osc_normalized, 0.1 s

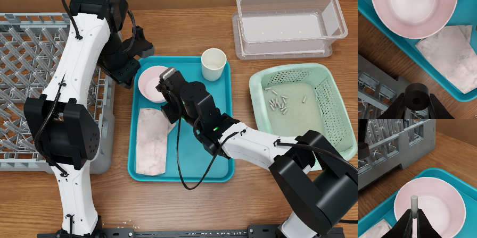R 381 62 129, 70 57 -43, 64 -76 3, 4. L 392 157 158, -13 -11 -99, -70 -70 17, 21. Camera 9 19 868, 36 1 -93, -2 -100 -1

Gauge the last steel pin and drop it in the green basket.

[-0.004, -0.179, 0.023, -0.025, 0.104, -0.086, 1.00, 0.000, 0.000, 0.000, 0.000, 0.000, 0.000, 1.00]
